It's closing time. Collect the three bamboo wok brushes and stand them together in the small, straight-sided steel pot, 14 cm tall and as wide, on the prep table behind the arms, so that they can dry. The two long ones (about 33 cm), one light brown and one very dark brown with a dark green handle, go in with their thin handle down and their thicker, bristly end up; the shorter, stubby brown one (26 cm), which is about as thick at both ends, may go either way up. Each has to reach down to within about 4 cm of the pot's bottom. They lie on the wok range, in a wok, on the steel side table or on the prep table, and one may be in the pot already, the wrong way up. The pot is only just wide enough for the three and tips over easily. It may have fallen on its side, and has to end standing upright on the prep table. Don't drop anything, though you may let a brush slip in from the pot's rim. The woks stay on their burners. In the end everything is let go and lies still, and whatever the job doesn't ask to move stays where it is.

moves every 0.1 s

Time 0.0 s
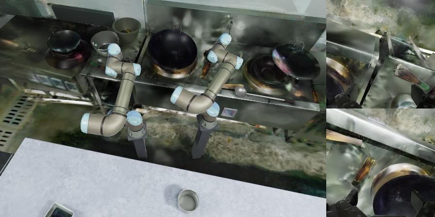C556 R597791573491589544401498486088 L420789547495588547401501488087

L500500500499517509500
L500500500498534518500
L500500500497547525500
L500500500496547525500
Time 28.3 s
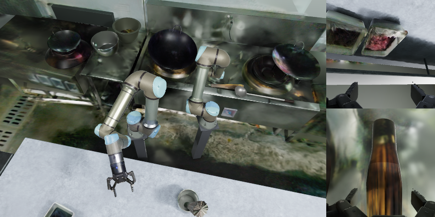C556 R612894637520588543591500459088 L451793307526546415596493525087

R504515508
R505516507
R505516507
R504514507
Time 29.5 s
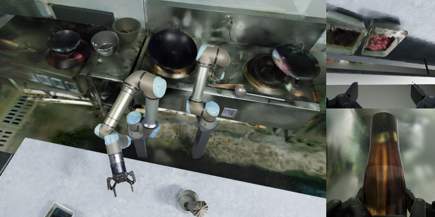C556 R614900640519588543591500459066 L451793307526546415596493525087

R500502499
hold
hold
R500492499
R500483499
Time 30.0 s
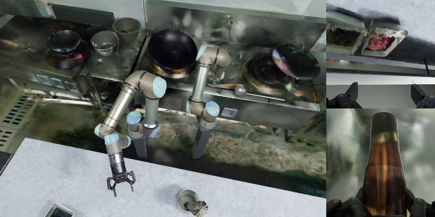C556 R614899640519589542591500459066 L451793307526546415596493525087

R500462500
R500448500
R500437501
R500437501
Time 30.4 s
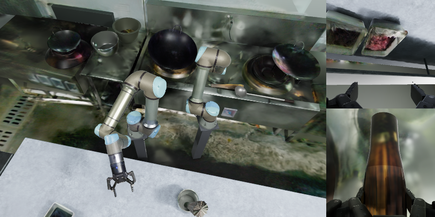C556 R614882640519589541591500459066 L451793307526546415596493525087

R501437502
R500437501
R500459501
R500481501
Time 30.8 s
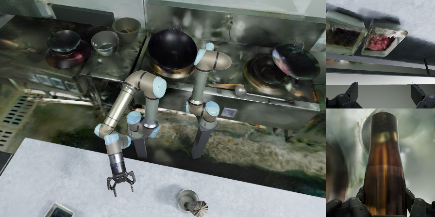C556 R614864640519589542591500459066 L451793307526546415596493525087

hold
hold
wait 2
R506498497500502501490
R522493489499507502490
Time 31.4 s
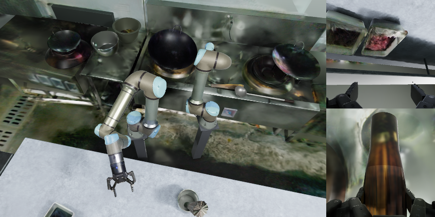C556 R616863640520589542590500457066 L451793307526546415596493525087

R546485474498515504490
R567476457497523506490
R582471439497530508490
R588468421496535510490
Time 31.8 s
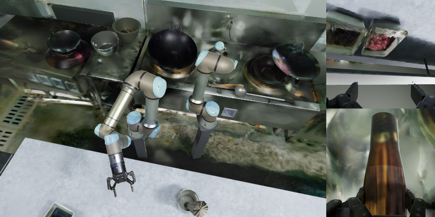C556 R639855622523592532574505432066 L451793307526546415596493525087

R588467404496540511490
R580467388496544512490
R566470378497548512490
R548473372498549512490
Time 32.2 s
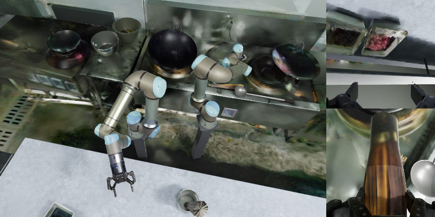C556 R666844581522597514525509404066 L451793307526546415596493525087

R528478373498550512490
R509483379499549512490
R493488390499548512490
R481492405500545511490
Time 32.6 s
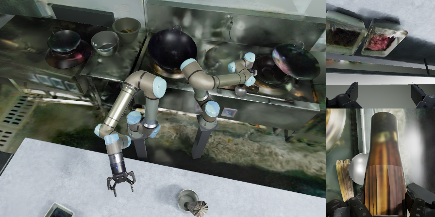C556 R667838538512599502463507407066 L451793307526546415596493525087

R473496421500541510490
R470500438500536508490
R471502454500530507490
R476502469500522505490
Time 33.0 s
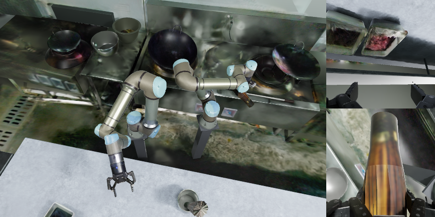C556 R656838516502600499427501432066 L451793307526546415596493525087

R485502482501513503490
R493501493501506501490
R498501498
hold
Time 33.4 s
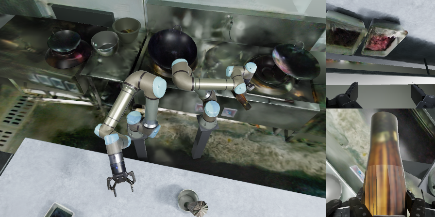C556 R654838513500600500421500439066 L451793307526546415596493525087

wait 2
R501500498500501500490
R507499493500506499490
R516498484500513498490
R524496474500521496490
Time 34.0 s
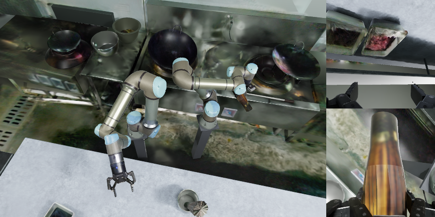C556 R657838509502600500415501447066 L451793307526546415596493525087

R530495464500527495490
R533493454500532494490
R534492443499537493490
R532491433499541492490
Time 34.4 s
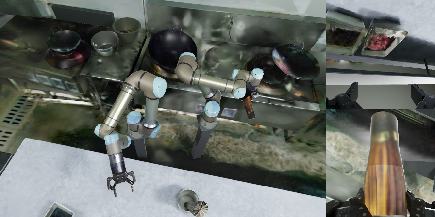C556 R668836492509600497401508486066 L451793307526546415596493525087

R528490425499544491490
R521489418499545491490
R512489414498547491490
R503488410498547491490
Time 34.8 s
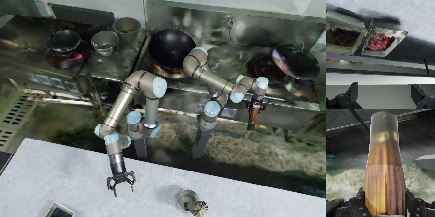C556 R674832462516598488411520541066 L451793307526546415596493525087

R494487410497547490490
R485487412497545490490
R477487418497542491490
R471488425497539492490
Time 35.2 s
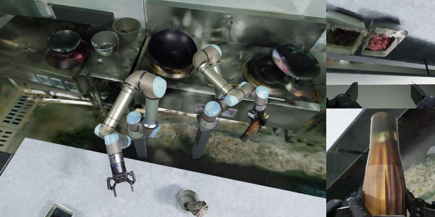C556 R667827431517595474449531581066 L451793307526546415596493525087

R469489435497535493490
R469489445496531493490
R471491456497525495490
R476493468497519496490
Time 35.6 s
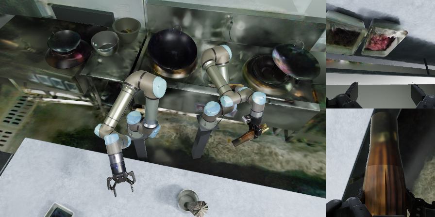C556 R656824412512593465484537592066 L451793307526546415596493525087

R485496481499511498490
R493498491499505499490
R499499498
hold
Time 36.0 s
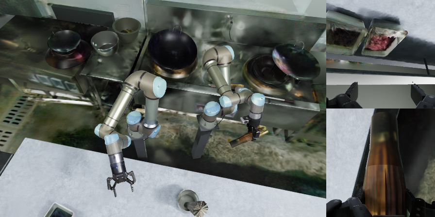C556 R653823409511592463492538592066 L451793307526546415596493525087

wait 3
R500500495500501499490
R499498483499506496490
R496497465499513491490
R491494447498519486490
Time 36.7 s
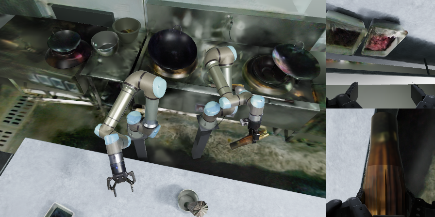C556 R652822401514591461503539592066 L451793307526546415596493525087

R483493430498524482490
R472491416496528479490
R457489406495532477490
R439488402493534475490
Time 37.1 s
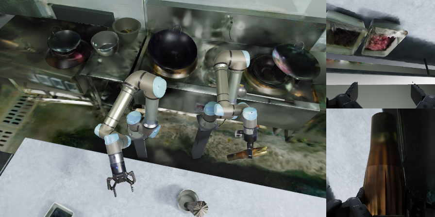C556 R640819371521583449545538581066 L451793307526546415596493525087

R420486403491534474490
R403487410489534474490
R388486421488533475490
R379487435488531476490
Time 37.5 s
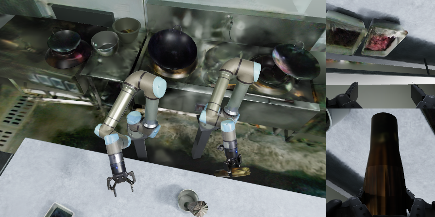C556 R603814340519568429584526547066 L451793307526546415596493525087

R373488452487529478490
R376490469487526481490
R383492485487522484490
R396494496489518487490
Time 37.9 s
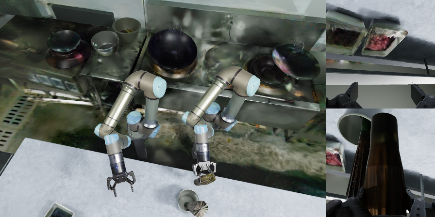C556 R559811331508551414598510515066 L451793307526546415596493525087

R413496504490515489490
R435497506493511492490
R461498506495507495490
R483499503498503498490
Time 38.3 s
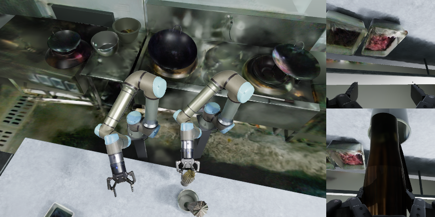C556 R537810333500543410600502501066 L451793307526546415596493525087

R495500501
hold
hold
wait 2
R499502490
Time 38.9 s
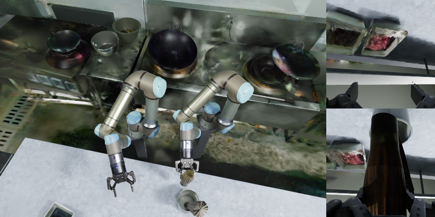C556 R536810333500543410600502501066 L451793307526546415596493525087

R500507466498500499490
R504514444496500498490
R507515446495500498490
R506510471497500498490
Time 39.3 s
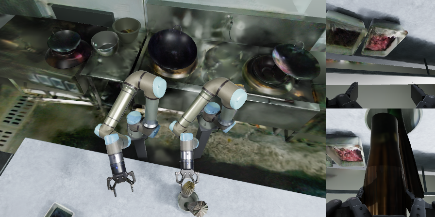C556 R537814317501539408600500501065 L451793307526546415596493525087

R503503492
hold
hold
hold
R499508499
